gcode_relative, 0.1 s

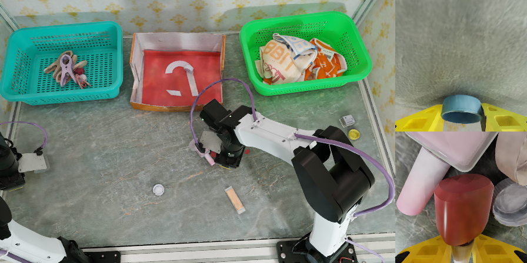R 272 -103 12, -1 0 -100, 92 -40 0, 17. L 249 522 16, -6 31 -95, -93 -37 -6, 30. Camera 1 -2 858, 39 -1 -92, -6 -100 -1

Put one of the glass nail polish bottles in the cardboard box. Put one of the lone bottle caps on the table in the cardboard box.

T1 G91 G1 X-0.3 Y0.1 Z13.1 A0.0 B-0.5 C0.5 S10.9
T2 G91 G1 X-0.2 Y0.0 Z5.8 A0.0 B0.0 C0.0 S24.6
